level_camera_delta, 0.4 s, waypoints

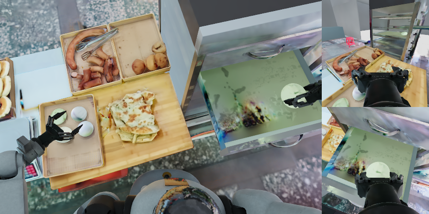R 471 759 293, -19 94 29, 83 0 56, 85. L -380 966 267, 56 40 72, 80 -2 -61, 101. Camera 1241, 0 95 31, 100 0 0

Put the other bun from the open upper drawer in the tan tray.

R440490510500499499498 L550460520504509498501
